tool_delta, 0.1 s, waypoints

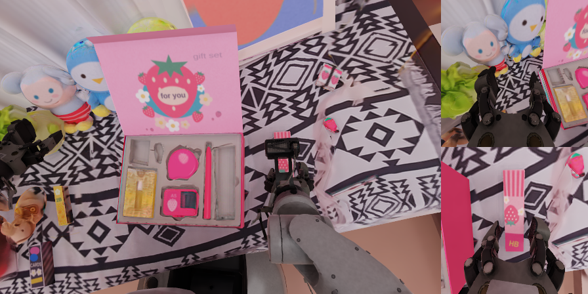R 53 677 80, -1 83 56, 100 -1 3, 62. L -492 517 163, 21 59 78, 97 0 -26, 65. Camera 705, -16 96 21, 99 16 0

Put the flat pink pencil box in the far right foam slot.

R517498510500492500501 L500500500500500500501
